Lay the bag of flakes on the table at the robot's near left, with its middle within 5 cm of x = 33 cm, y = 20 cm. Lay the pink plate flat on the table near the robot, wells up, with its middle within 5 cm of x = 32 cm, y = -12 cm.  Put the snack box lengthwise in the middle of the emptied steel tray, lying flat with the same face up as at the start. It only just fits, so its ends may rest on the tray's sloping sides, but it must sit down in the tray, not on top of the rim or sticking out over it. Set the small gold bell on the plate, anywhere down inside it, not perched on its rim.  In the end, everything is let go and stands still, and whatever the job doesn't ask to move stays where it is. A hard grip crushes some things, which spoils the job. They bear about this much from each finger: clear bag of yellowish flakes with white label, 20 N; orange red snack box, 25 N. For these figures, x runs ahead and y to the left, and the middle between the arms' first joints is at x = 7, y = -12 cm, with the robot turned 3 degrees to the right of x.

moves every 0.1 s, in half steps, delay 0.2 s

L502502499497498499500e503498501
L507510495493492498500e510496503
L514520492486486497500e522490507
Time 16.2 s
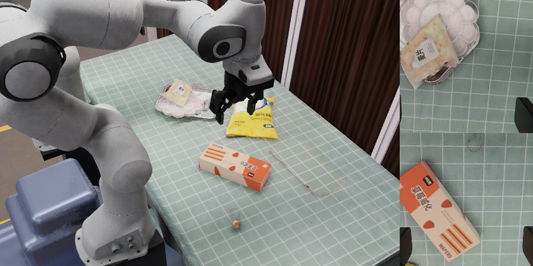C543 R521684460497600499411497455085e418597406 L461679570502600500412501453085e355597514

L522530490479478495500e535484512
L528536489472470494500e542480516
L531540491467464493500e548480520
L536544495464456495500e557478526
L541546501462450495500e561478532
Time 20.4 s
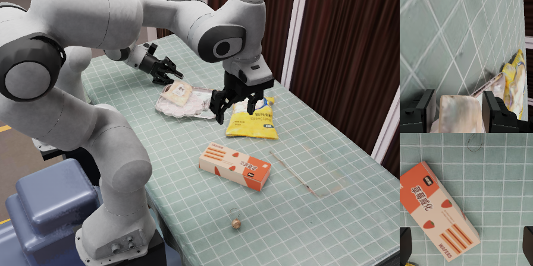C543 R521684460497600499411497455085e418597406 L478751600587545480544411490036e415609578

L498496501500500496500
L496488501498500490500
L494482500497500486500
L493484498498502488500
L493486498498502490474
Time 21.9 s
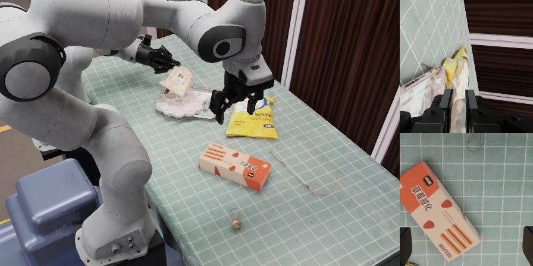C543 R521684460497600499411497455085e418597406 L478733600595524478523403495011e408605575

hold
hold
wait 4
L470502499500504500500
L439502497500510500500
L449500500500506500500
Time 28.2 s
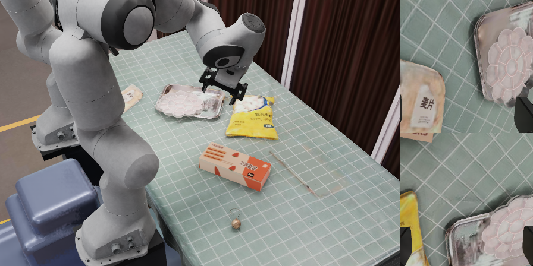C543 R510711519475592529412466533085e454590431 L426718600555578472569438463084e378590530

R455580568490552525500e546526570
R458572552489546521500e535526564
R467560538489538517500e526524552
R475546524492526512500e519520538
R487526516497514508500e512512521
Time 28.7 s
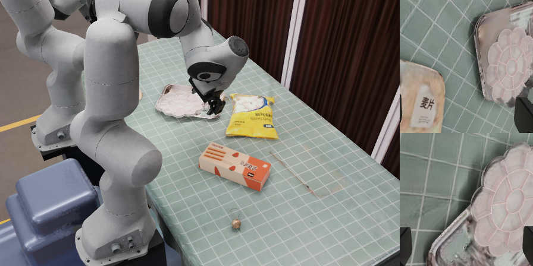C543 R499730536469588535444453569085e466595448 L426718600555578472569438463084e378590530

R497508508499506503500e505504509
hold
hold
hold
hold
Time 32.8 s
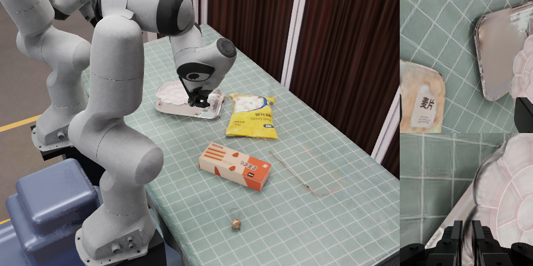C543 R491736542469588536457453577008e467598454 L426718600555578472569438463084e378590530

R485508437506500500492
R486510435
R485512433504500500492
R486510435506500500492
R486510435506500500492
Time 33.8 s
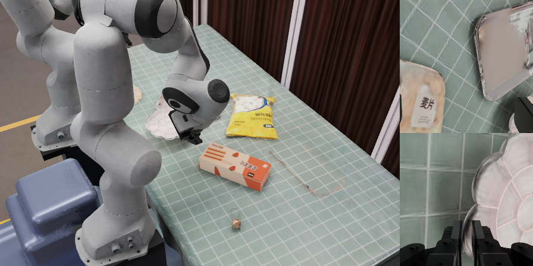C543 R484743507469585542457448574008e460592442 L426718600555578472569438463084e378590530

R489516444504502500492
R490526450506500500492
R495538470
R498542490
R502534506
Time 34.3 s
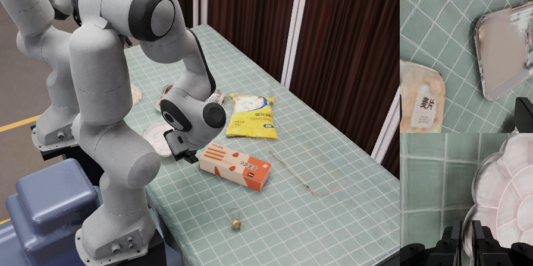C543 R481748493469584545457446572008e461592440 L426718600555578472569438463084e378590530

R502526506
R500510500
hold
R500502500499500498514
R500502500499500498509
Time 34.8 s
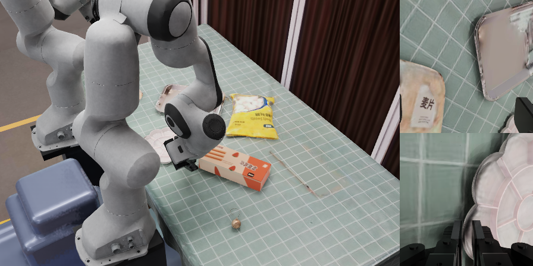C543 R481754492469583546457445571008e468595446 L426718600555578472569438463084e378590530

R504488494498500501509
R510478488
R508458488
R503450490
R496440495
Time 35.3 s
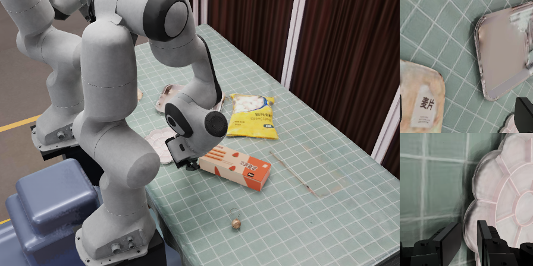C543 R482752491469584545457446572017e465593442 L426718600555578471569438463084e378590530

R497434499
R497424497500500500540
R498418494500500500540
R498448494500500500540
R498484494500500500540
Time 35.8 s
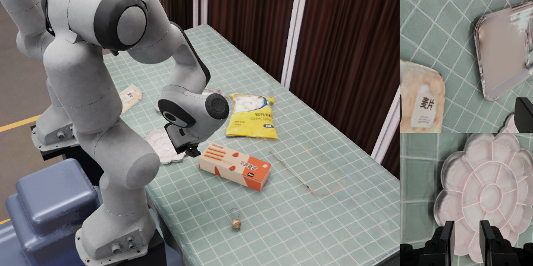C543 R482735491469584545457445572025e448589426 L426718600555578471569438463084e378590530

R498512494498500501540
R504506499500500500536
R503498503500502500526
R500500500500500500517
R499500498500500500507
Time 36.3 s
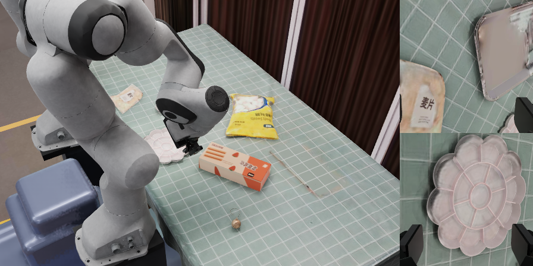C543 R482731491469584545457445572073e440589420 L426718600555578471569438463084e378590530

hold
hold
R501500497499498498500e497500499
R508504493498494494500e503500501
R517506487498486488500e508500503
R528510483496478484500e515498507
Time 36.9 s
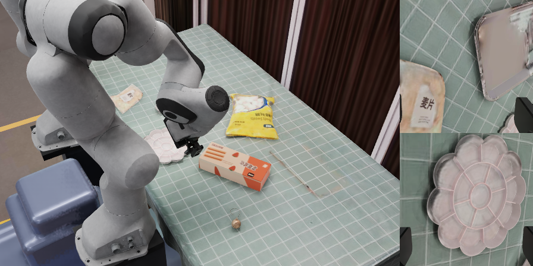C543 R482731490469584544455446571085e441589420 L426718600555578471569438463084e378590530

R537514479493472481500e524498512
R546516476491466478500e528498517
R554514473493460475500e530498516
R562514472494454472500e530500516
R570514471491450471500e535500519
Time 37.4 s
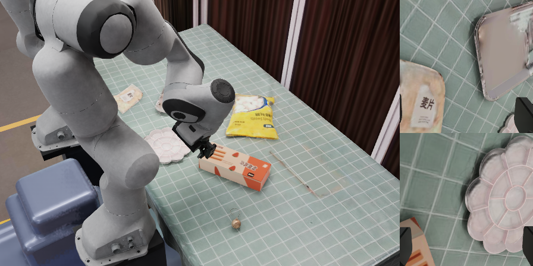C543 R490734486474590535434457561085e444589422 L426718600555578471569438463084e378590530

R575514473491446469500e538500520
R578512475491444469500e537502518
R579510478491440469500e537502518
R580508480489438470500e538504520
R580506487489438470500e538506520
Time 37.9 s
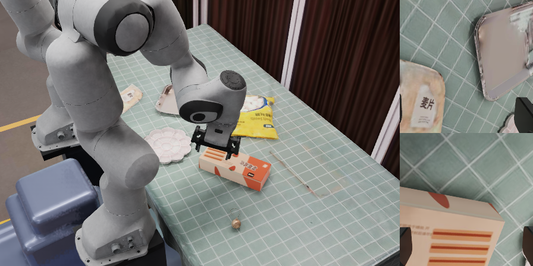C543 R510737479489598517402486517085e453589426 L426718600555578471569438463084e378590530

R577506488489438472500e538506520
R572506492490438474500e538508520
R567506496491440476500e535508519
R561504498490442480500e532508518
R552504497491446482500e532508516
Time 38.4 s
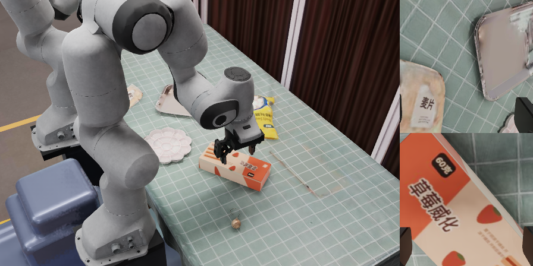C543 R529738476508599507409511459085e462591431 L426718600555578471569438463084e378590530

R545504500492450484500e527508513
R535504502492456486500e524508512
R527506503493462488500e521508511
R523504504494470489500e516506509
R514504503495478493500e512504508
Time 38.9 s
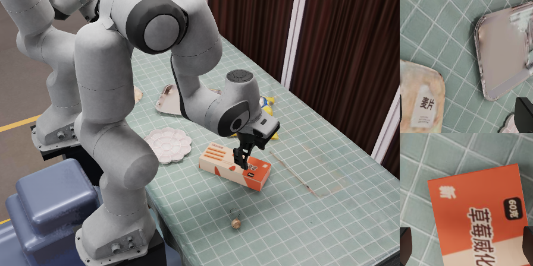C543 R540739476520598506440517422085e469593435 L426718600555578471569438463084e378590530

R509502501497488497500e506502504
R503500503e501500502
hold
hold
hold
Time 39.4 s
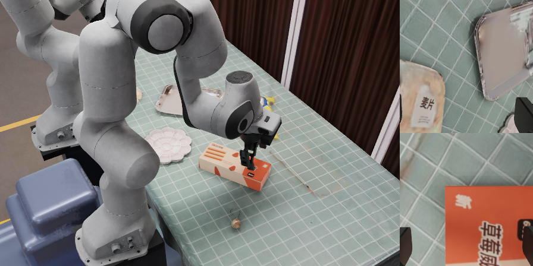C543 R543739477524597506452517414085e471593436 L426718600555578471569438463084e378590530

hold
R497508482
R494512468
R495510470
R497514486
R499520496502500499500
R498522494
R499518498
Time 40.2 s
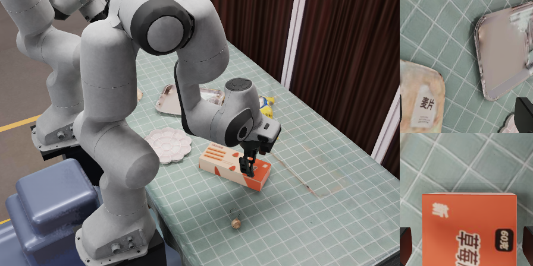C543 R542742472523597506452517414085e472594435 L426718600555578471569438463084e378590530

R501512502
R501514504
R502510499
R503502503
R503496507
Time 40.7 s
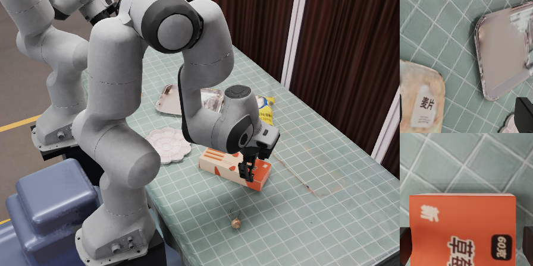C543 R542747471524597506452517414085e477596440 L426718600555578471569438463084e378590530

R504498511
R504500509
R503500503
hold
hold
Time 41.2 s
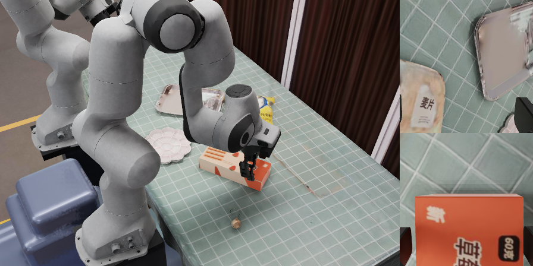C543 R543747473524597507452518414085e477596440 L426718600555578471569438463084e378590530

hold
hold
hold
hold
R499504503491500505500
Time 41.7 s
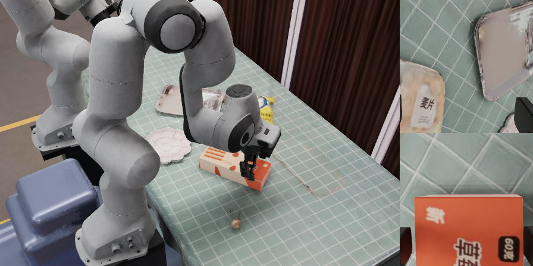C543 R543747473524597507452518414085e478597441 L426718600555578471569438463084e378590530

R501510502483498511500
R504510505479500512500
R506510504478500510500
R500518500488500507500
R501522502
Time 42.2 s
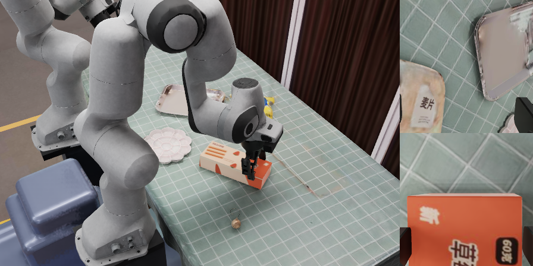C543 R543748473517598495452504413085e478597441 L426718600555578471569438463084e378590530

R499524498
R500524496
R502514499
R503504501
R503498501499500498495
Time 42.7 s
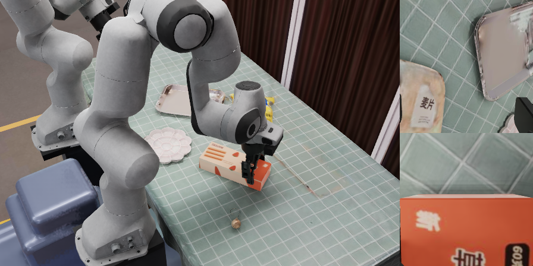C543 R543754473515599492452500412084e481599445 L426718600555578471569438463084e378590530

R500498500499500498495
R500500500
hold
R500482500
R500462500
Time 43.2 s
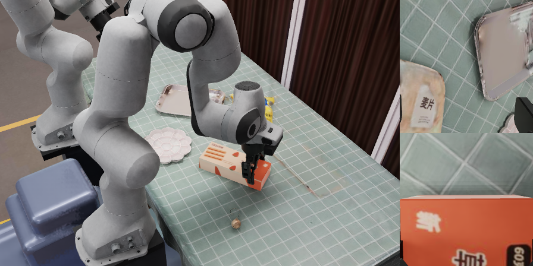C543 R543754473515598492452500412079e481599445 L426718600555578471569438463084e378590530

R499442498
R499440496
R497446497
R497448499
R497468499
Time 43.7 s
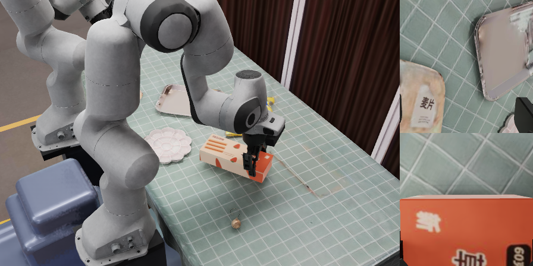C543 R543743473516598492452501412079e474595439 L426718600555578471569438463084e378590530

R497490499
R498506501
hold
hold
hold
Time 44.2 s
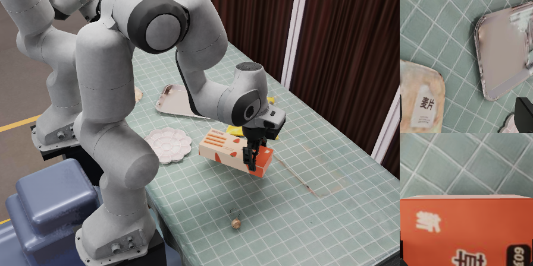C543 R543738473515598492452500412079e469593435 L426718600555578471569438463084e378590530

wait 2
R504498511e502502506
R510496550497496499500e510506522
R515496606497490499500e520516548
R510500661495486498500e528526575
R492504698497484497500e526534591
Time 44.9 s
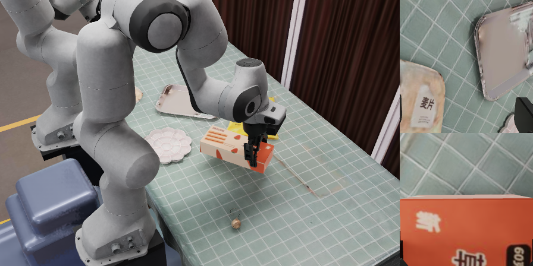C543 R544737479517598492454500411079e470594438 L426718600555578471569438463084e378590530

R462504722497482497500e518542598
R428506733500482500500e506546600
R397510725499484503500e495550598
R382514701501484504500e487552590
R381514665501488504500e482548575
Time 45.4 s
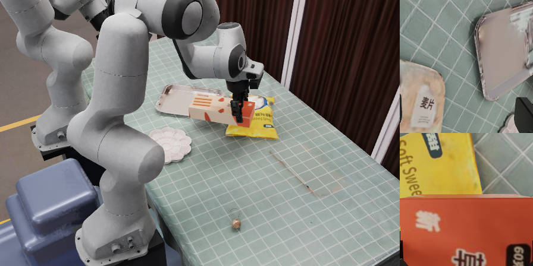C543 R533737534519598494470500405079e473603460 L426718600555578471569438463084e378590530

R399510617501492504500e483536556
R441506565e491522531
R483502522e498510511
R506502500
R506502498
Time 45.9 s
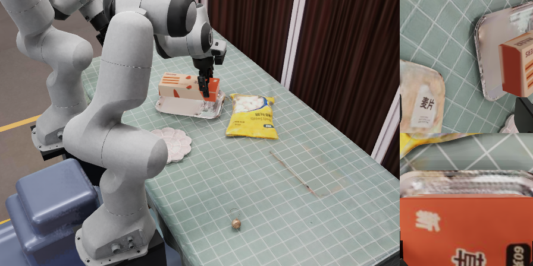C543 R508740567517599497478501403079e469612475 L426718600555578471569438463084e378590530

hold
hold
hold
hold
hold
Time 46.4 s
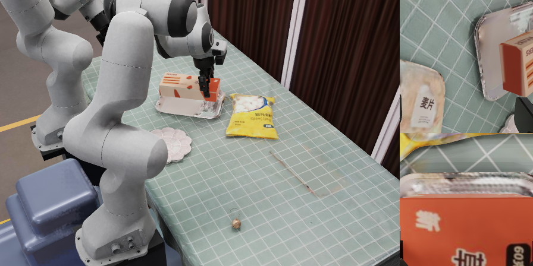C543 R508740567517599497478500403079e470612476 L426718600555578471569438463084e378590530

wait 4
R500524500501498502500
R500548500
R501558502
R503546503
R501524504
R501520502
R500512500
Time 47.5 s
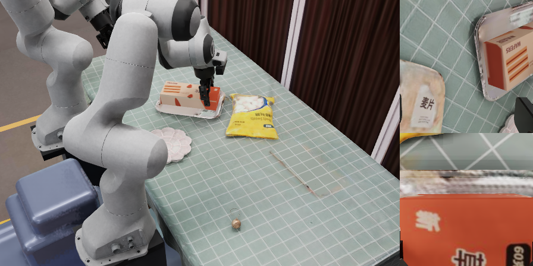C543 R508750567516599497479501402079e471617479 L426718600555578471569438463084e378590530

R501504502
R501498502500500500505
R500498500500500500505
hold
hold
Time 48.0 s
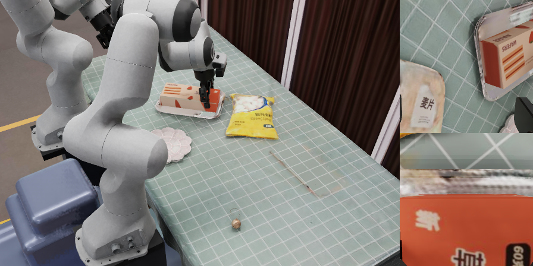C543 R508752567516599497479501402081e472618481 L426718600555578471569438463084e378590530

R500482500
R500466500
R499452498
R497452497
R497448497
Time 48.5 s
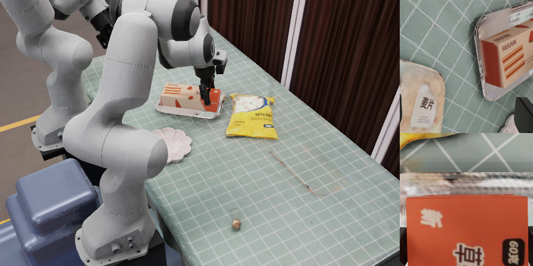C543 R509749567517599497478501402084e471617479 L426718600555578471569438463084e378590530

R499440496
R497460497
R496488495
R497512497
R500506500
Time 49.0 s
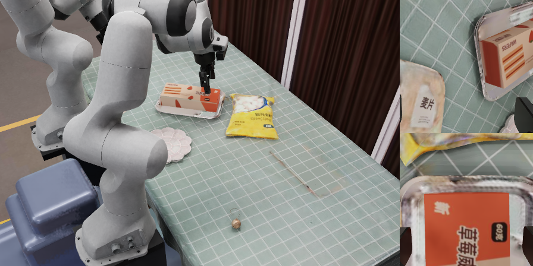C543 R509736567517599497478501402084e469610473 L426718600555578471569438463084e378590530

hold
hold
hold
hold
hold
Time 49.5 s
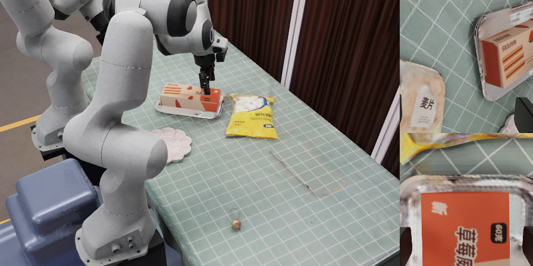C543 R509737567516599497478501402084e470610473 L426718600555578471569438463084e378590530

R510500488500502500500e504496494
R541504457501510502500e511490483
R584508406501522502500e523478464
R616512355501532502500e528470444
R624514314501540504500e528462427
R613514279504548505500e522458417
R594514252506554504500e513456405
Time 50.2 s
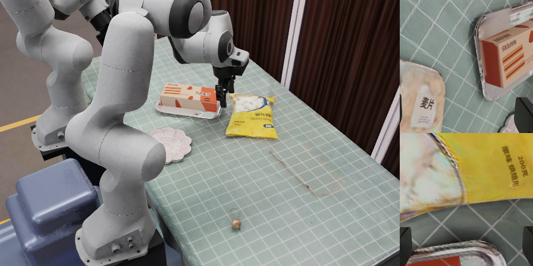C543 R527739544514599493460500408084e474606465 L426718600555578471569438463084e378590530

R561516233506556504500e500458399
R523518234508558503500e488462402
R487518251508560505500e475466407
R453516276510558505500e465472415
R432516310510552503500e458476424
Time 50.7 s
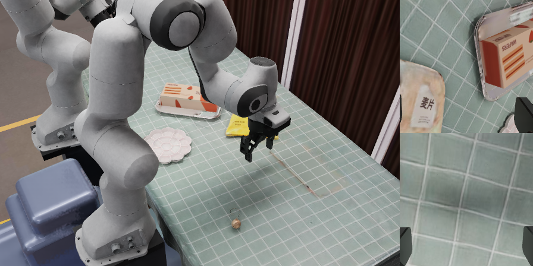C543 R545743477505600493418500442084e475596441 L426718600555578471569438463084e378590530

R422514350509546501500e455482438
R424512390507538502500e460486455
R440508431506528500500e467492470
R463504465504516499500e480496480
R487502488502506499500e493498492
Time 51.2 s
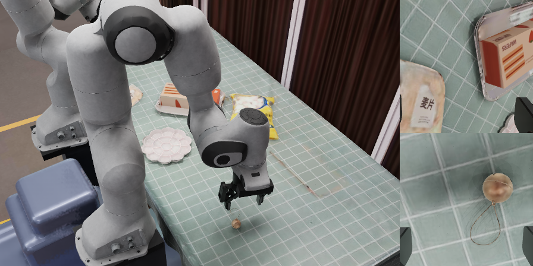C543 R527747435500600499402499482084e466591425 L426718600555578471569438463084e378590530

hold
R505498502
hold
hold
hold
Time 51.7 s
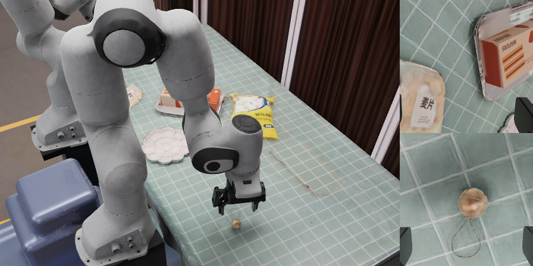C543 R524747432500600500401500487084e464590423 L426718600555578471569438463084e378590530

R498506484499500498470
R494512468499500498470
R494522468499500498465
R498528484500500500475
R503530501500500500485
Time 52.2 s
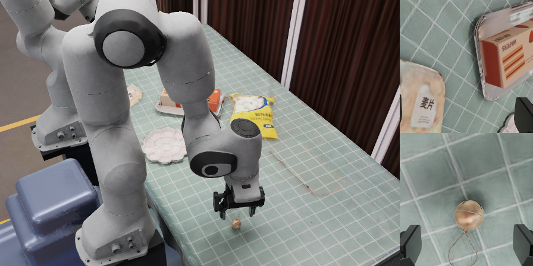C543 R523748428500600500401500487066e466591423 L426718600555578471569438463084e378590530

R503530503500500500495
R504516500499500498460
R504506499500500500460
R502498499500500500460
R500500500500500500468
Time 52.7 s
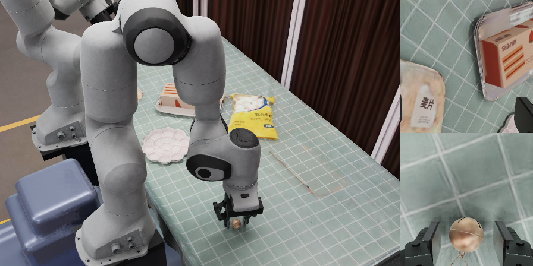C543 R523754427500600500401500487036e475594428 L426718600555578471569438463084e378590530

R500500500500500500476
R500502500500500500476
R500476500500500500476
R500450500
R496426501
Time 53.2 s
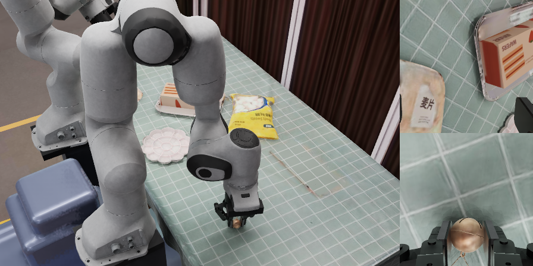C543 R524754427500600500401500487024e472593426 L426718600555578471569438463084e378590530

R495422498
R499456496
R500488500
R498508501
R502504499
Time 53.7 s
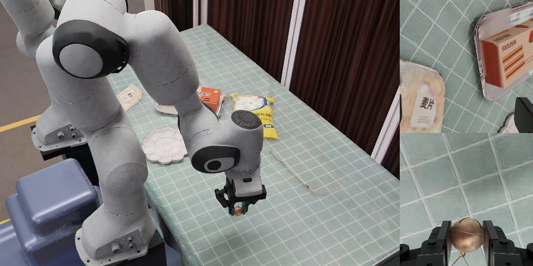C543 R524739427500600500401501487024e451589415 L426718600555578471569438463084e378590530

R503498501
hold
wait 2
R501500508e501500502
R503500531e507500508
R505500564497500499490e515500516
